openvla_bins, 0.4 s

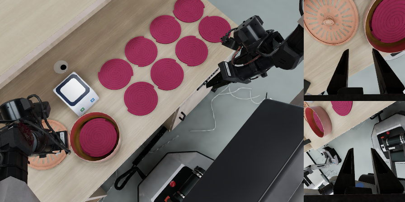R 176 -48 744, -61 35 71, 77 6 64, 26. L -267 118 717, -2 18 98, 99 -13 4, 37. Camera 856, 0 -31 -95

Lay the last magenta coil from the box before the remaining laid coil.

134 128 122 128 131 127 62 128 129 128 127 127 128 90
